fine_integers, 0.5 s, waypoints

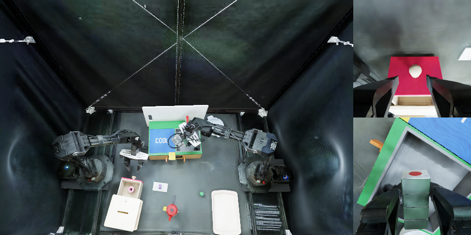R 165 -59 126, -12 15 -98, 82 57 -1, 36. L 5 239 94, -57 10 -81, -17 -99 0, 40. Camera -219 17 1239, 44 -1 -90, 1 -100 2
16462,-5906,12568,-13690,-26277,-1136,3583,460,23943,9361,-29287,2457,9389,4016

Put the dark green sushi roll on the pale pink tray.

5566,-13404,18790,-9360,-28050,-841,0,7014,23612,14739,-27478,9593,8621,4048
